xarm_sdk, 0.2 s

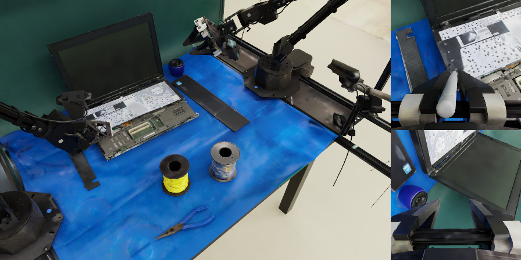R 198 -233 155, 45 76 -47, 3 51 86, 45. L 171 183 54, 71 -37 -60, -47 -88 0, 4. Camera -537 343 747, 52 -43 -73, -63 -77 0
right.set_servo_cartesian([197.6, -232.5, 154.6, 118.7, 12.1, 156.1])
right.set_gripper_position(607)
left.set_servo_cartesian([171.0, 183.1, 53.7, -179.5, -53.1, -28.2])
left.set_gripper_position(60)

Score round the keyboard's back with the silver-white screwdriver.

right.set_servo_cartesian([197.6, -232.5, 154.7, 118.7, 12.1, 156.0])
right.set_gripper_position(606)
left.set_servo_cartesian([174.0, 177.2, 60.7, -181.1, -54.0, -27.2])
left.set_gripper_position(0)
